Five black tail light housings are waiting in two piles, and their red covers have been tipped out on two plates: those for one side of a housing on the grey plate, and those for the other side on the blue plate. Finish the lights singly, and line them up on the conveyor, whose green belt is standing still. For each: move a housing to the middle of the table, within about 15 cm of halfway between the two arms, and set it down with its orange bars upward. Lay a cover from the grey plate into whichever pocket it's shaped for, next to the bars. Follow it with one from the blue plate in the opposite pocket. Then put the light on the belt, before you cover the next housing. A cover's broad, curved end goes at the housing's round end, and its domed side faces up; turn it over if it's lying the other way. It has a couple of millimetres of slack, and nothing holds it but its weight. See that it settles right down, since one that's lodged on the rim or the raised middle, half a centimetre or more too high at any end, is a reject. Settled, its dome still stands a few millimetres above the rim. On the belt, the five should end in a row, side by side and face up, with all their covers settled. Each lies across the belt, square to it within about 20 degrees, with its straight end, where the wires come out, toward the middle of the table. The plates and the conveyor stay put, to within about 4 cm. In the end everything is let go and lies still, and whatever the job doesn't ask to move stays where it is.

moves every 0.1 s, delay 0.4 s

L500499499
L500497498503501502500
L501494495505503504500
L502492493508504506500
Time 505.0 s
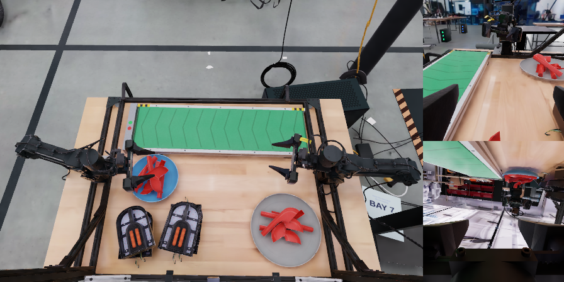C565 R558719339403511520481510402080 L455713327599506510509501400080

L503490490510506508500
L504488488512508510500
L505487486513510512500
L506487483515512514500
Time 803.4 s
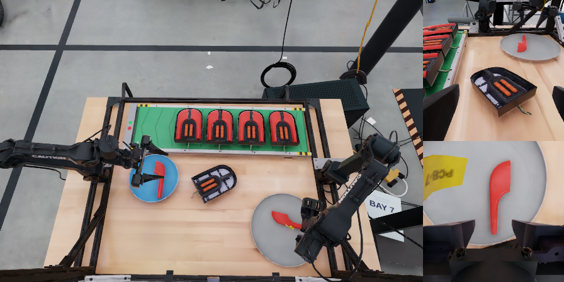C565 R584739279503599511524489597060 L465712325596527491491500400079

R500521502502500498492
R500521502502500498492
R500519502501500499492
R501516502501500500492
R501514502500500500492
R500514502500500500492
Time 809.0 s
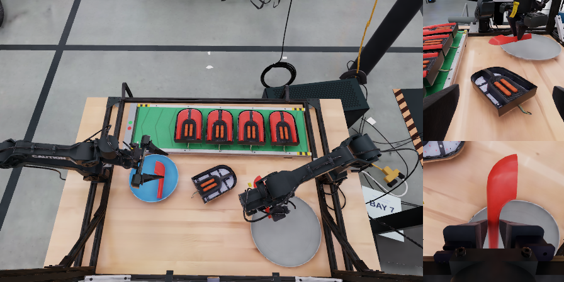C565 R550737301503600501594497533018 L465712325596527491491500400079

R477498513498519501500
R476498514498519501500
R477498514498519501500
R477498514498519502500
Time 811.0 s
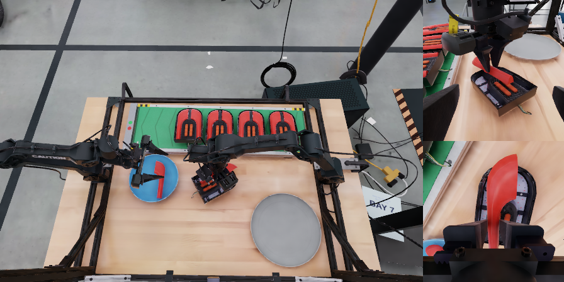C565 R505737326488599496559504419018 L465712325596527491491500400079

R496502502499503500500
R496502501499503500500
R496502502500504500500
R497502502500503500500
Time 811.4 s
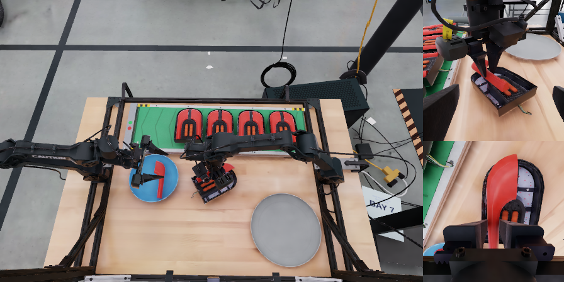C565 R503738328487599496553504415018 L465712325596527491491500400079

R497501502
hold
hold
hold
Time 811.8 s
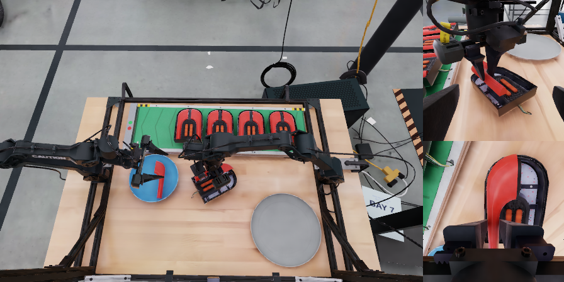C565 R501739329487599497549504413018 L465712325596527491491500400079

hold
R500502500
R501505500501501499500
R501508501502501498500
R500507501503501498500
R500507500
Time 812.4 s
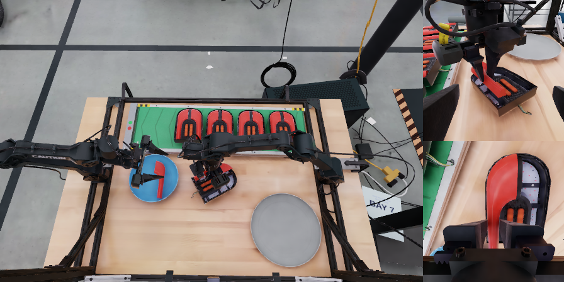C565 R501740329487599497548504413018 L465712325596527491491500400079

R499505499
R499505499
R499506500
R499506500
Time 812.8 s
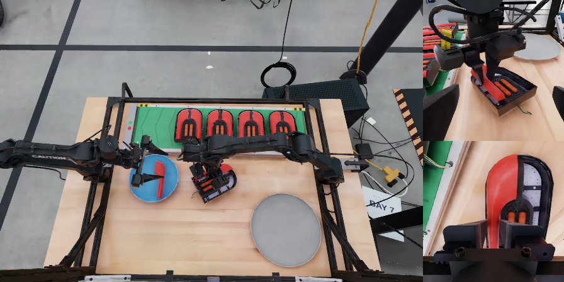C565 R501742329489599500548506412018 L465712325596527491491500400079

R499506500
R499504500
R499505499
R498503499
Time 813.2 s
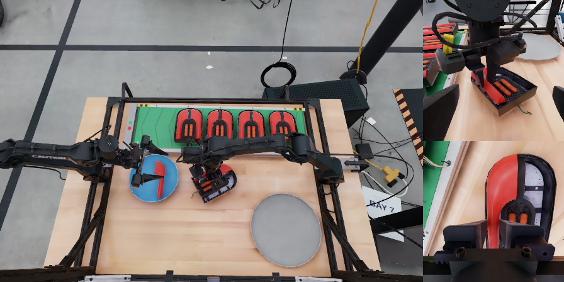C565 R501744329489599500548506412018 L465712325596527491491500400079

R497502498
R498500499
hold
R500500500500500500514
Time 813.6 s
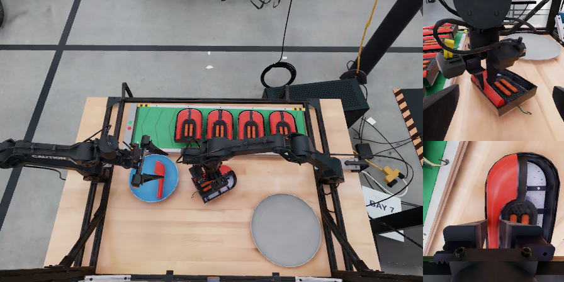C565 R500746329489599500548506412018 L465712325596527491491500400079

R500501500500500500508
hold
hold
hold
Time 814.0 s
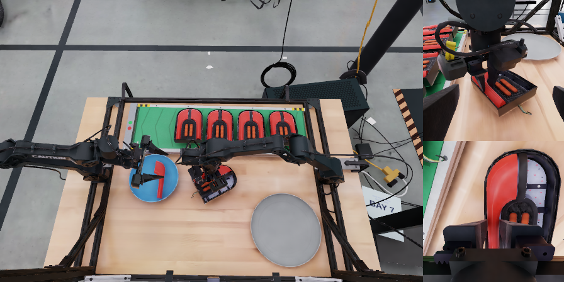C565 R500746329489599500548506412022 L465712325596527491491500400079

hold
hold
R501491500
R501480500
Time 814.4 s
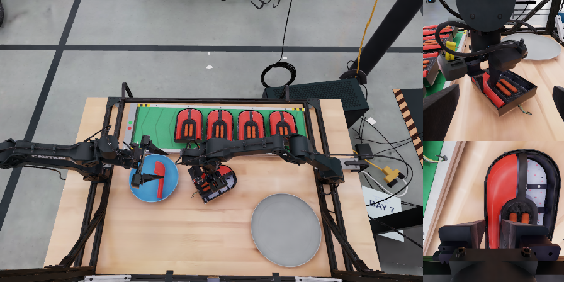C565 R500746329489599500548506412026 L465712325596527491491500400079

R501468500500500500510
R501464500500500500510
R501477500500500500506
R500493500
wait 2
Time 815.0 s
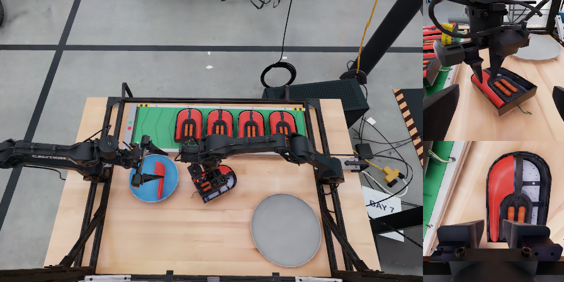C565 R500735329489599500548506412035 L465712325596527491491500400079

hold
hold
hold
R500498500
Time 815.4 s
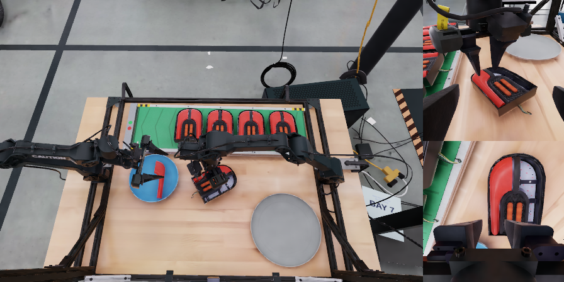C565 R500733329489599500548505412036 L465712325596527491491500400079

R502494499500498502500
R504489500501496504500
R506484499502494506500
R509479499502492507500
R512474498503490508500
R515473499503489509500
R519471499504488511500
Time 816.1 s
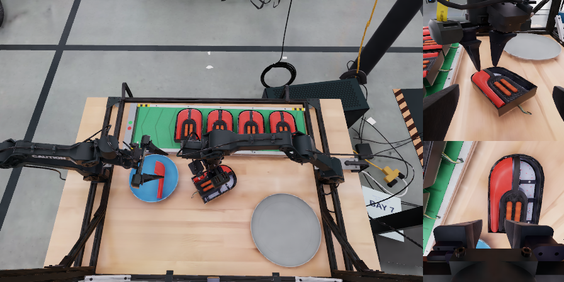C565 R501730328484599500551508414036 L465712325596527491491500400079

R523471498505487512500
R526472498507486513500
R529474499508486513500
R532477499508486514500
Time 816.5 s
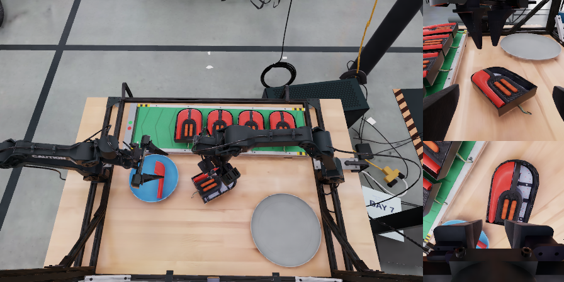C565 R507718328472596500561519423036 L465712325596527491491500400079

R535480499509486514500
R536484499510486514500
R536488499510486514500
R535494499511487514500
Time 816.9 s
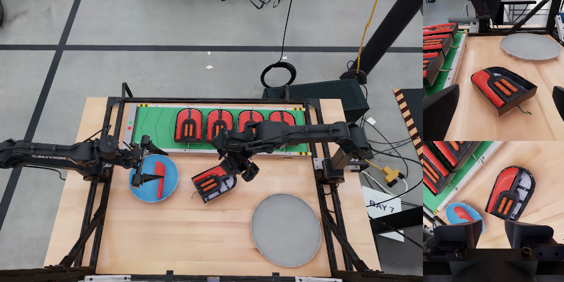C565 R518707327454589501570537439036 L465712325596527491491500400079

R534498500511488514500
R533502500511489513500
R530505501511490513500
R527509500511491512500
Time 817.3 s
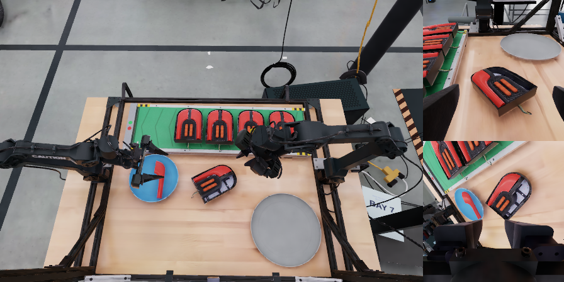C565 R532702327437578501571558459036 L465712325596527491491500400079

R524510500511492511500
R520511501510493510500
R516511501509494509500
R513510501508495508500
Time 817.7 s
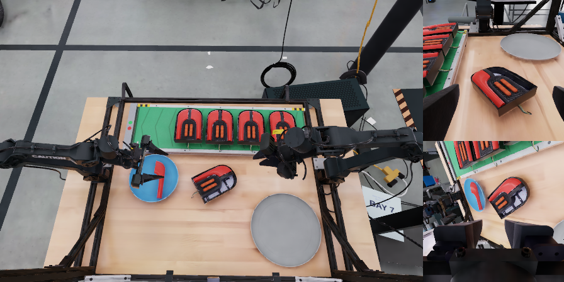C565 R544703327423564501563575479036 L465712325596527491491500400079

R510509499506496506500
R507507500504498504500
R504504500503499502500
R502502500
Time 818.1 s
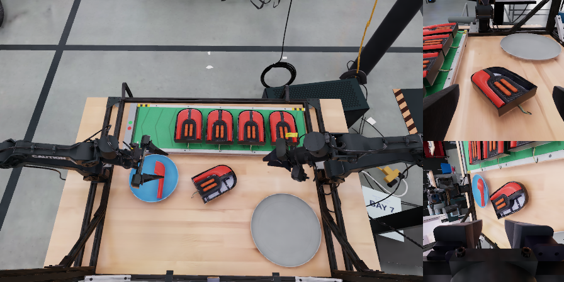C565 R551707328416554501554584495036 L465712325596527491491500400079

hold
hold
hold
hold
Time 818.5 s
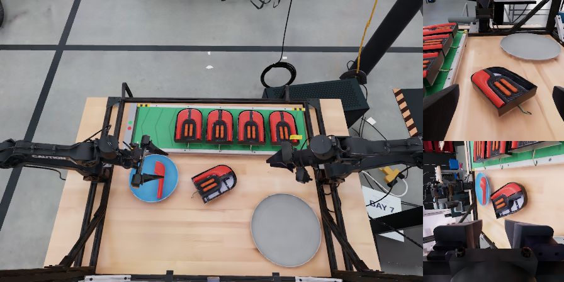C565 R553709327414550501550586500036 L465712325596527491491500400079

L500501500499500501500
L500502499497499503500
L501505498494499506500
L502507498490498509500
L503509498487496511500
L503511497485495514500
L502512496483494516500
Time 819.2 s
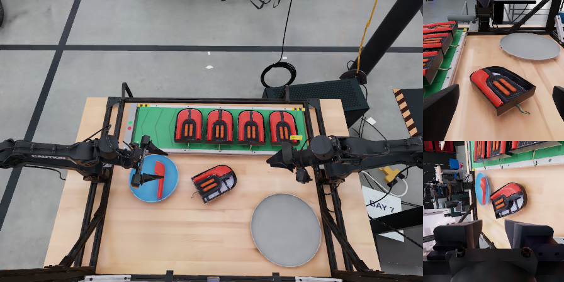C565 R553709327414550501550586500036 L465712325595529491492496400079

L502515496482492519500
L501516495481490520500
L500516495481488521500
L498517495481486523500
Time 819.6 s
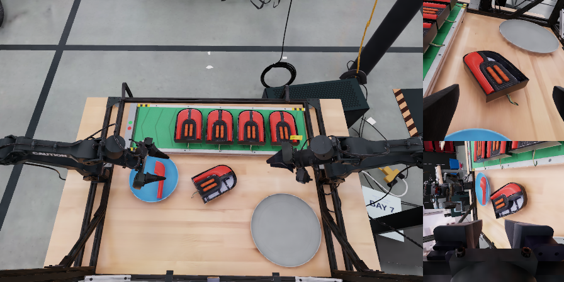C565 R553709327414550501550586500036 L466717324588546490501476403079

L497516495482484524500
L495515495483482524500
L494515495485481524500
L493515494487480524500
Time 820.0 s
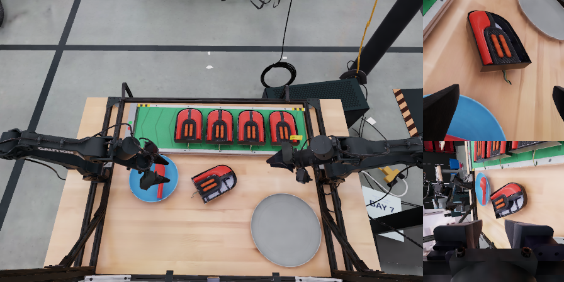C565 R553709327414550501550586500036 L465723322573567488527456414079

L492513495489479524500
L491512495491478524500
L490510496493478523500
L490508497495479521500
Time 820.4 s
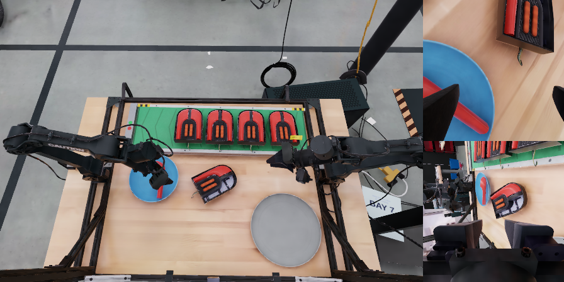C565 R553709327414550501550586500036 L463729320550586489562455436079

L491507497497480519500
L491506497499481518500
L492505498501483517500
L493503498501485514500
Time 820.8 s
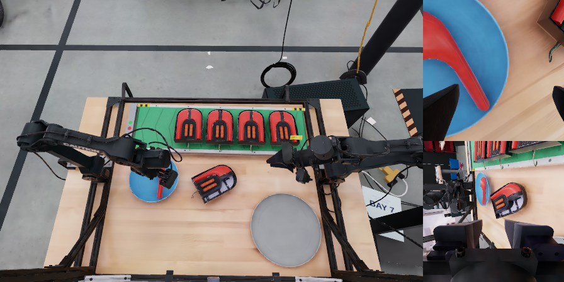C565 R553709327414550501550586500036 L459733318524597492589475463079

L494502499502487512500
L495501499502489509500
L496501499502492507500
L498501500501495504500
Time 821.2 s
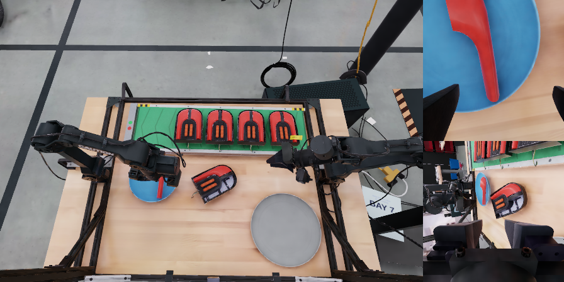C565 R553709327414550501550586500036 L456735317503600496599497486079

L499501500
hold
hold
hold
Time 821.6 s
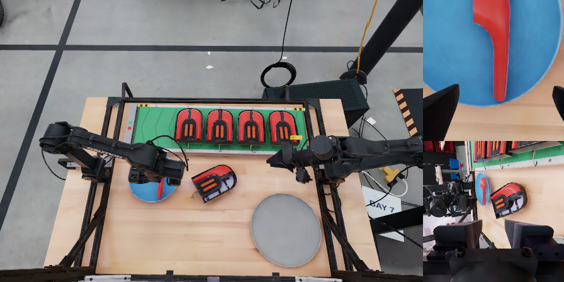C565 R553709327414550501550586500036 L454735317493600499600507497079

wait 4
L500505498501500500495
L499511497501501501495
L499514496502501501492
L499514496502500501492
L500514495502500501492
L499514495502500501492
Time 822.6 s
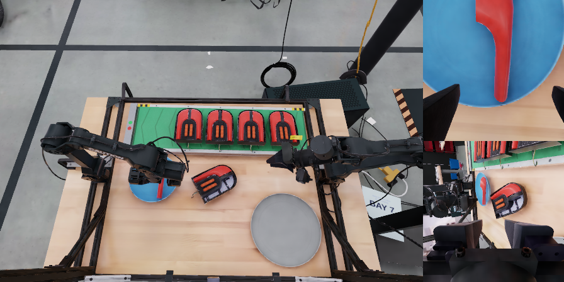C565 R553709327414550501550586500036 L454737316492600500600508498075

L499514498501501501492
L499514500500500501492
L499515501500500500492
L499515500500500500492
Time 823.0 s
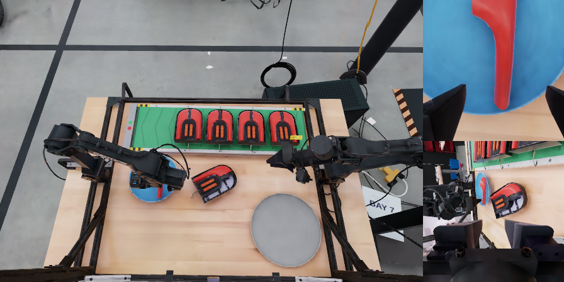C565 R553709327414550501550586500036 L454743314491600502600509497064

L499510500500500500492
L500504500500500500492
L499502501500500500492
L499503500500500500492
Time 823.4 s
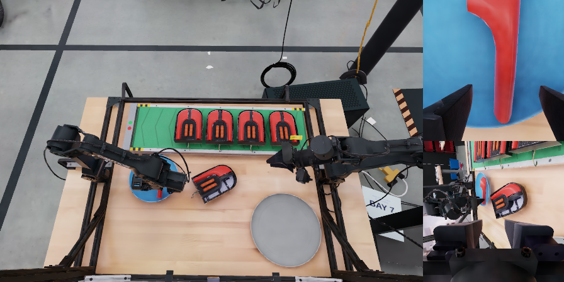C565 R553709327414550501550586500036 L454749314491600503600509497053

L499503500500500500492
L500502500500500500494
L500502500500500500492
L500501500500500500492
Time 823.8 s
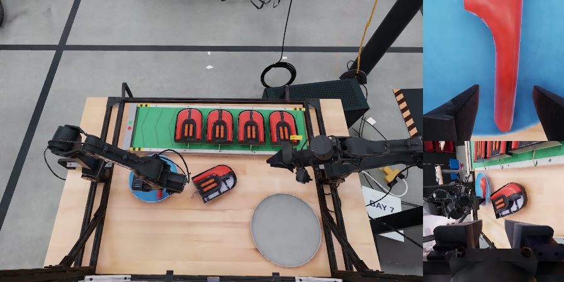C565 R553709327414550501550586500036 L453750315491600503600509497042

L500500500500500500492
L500500500500500500492
L500500500500500500492
L500500500500500500492
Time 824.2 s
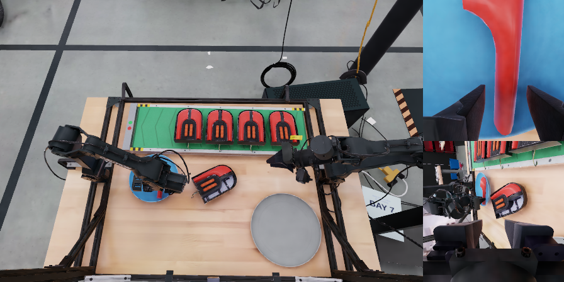C565 R553709327414550501550586500036 L453751314491600503600509497031

L500500500500500500492
L500500500500500500492
L500500500500500500492
L500500500500500500493
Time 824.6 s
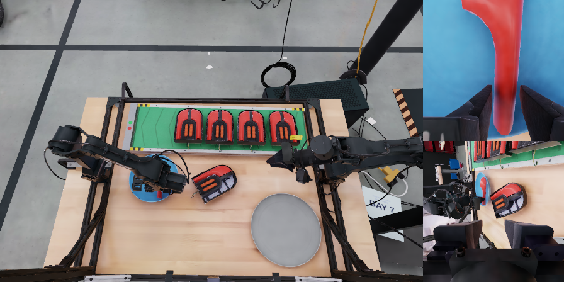C565 R553709327414550501550586500036 L453751314491600503600509497020

L500500500500500500495
L500500500500500500495
L500497500500500500506
L500494500
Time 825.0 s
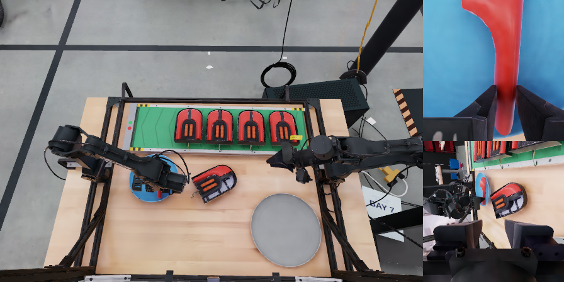C565 R553709327414550501550586500036 L453751314491600503600509497016

L501492500
L500492500
L499479500
L500467500
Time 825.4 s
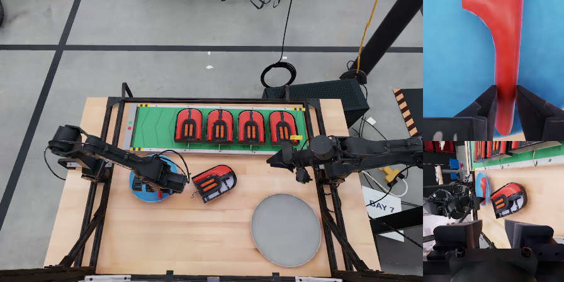C565 R553709327414550501550586500036 L454750314491600503600509497016

L500460500
L499461501
L499476501
L499492500
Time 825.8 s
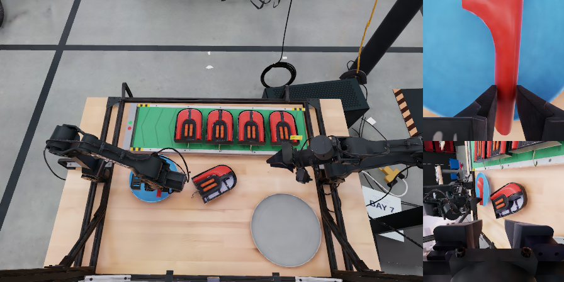C565 R553709327414550501550586500036 L454742314491600503600509497016

hold
hold
hold
hold
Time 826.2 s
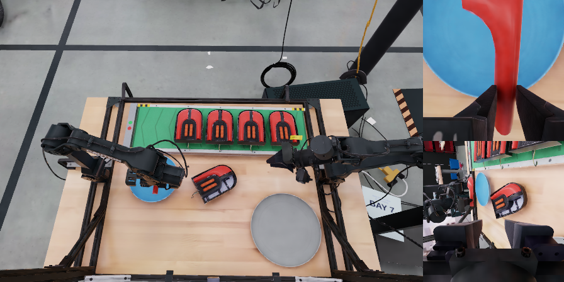C565 R553709327414550501550586500036 L453732315491600503600509497016

L503499500500502500500
L510497498499505500500
L521496496499510499500
L531495494498515498500
L538495494498519498500
L544497493497522498500
